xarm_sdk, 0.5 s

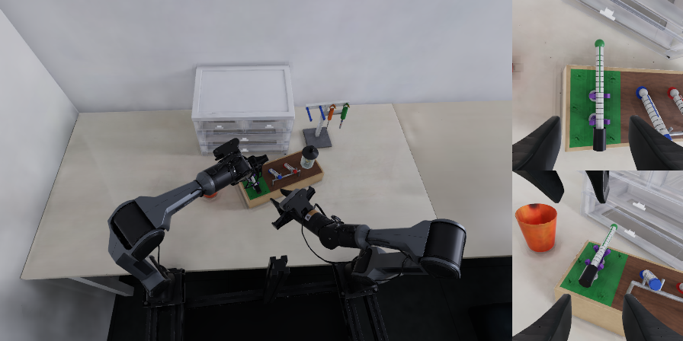R 218 -67 161, 71 55 -43, 65 -76 10, 37. L 298 35 190, 45 -9 -89, 34 -90 26, 50. Camera -159 30 990, 50 -3 -87, -5 -100 1
right.set_servo_cartesian([217.6, -67.5, 160.6, 167.0, -63.7, 52.3])
right.set_gripper_position(318)
left.set_servo_cartesian([298.1, 35.4, 190.4, 163.5, -22.2, 27.2])
left.set_gripper_position(429)

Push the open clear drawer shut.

finish()
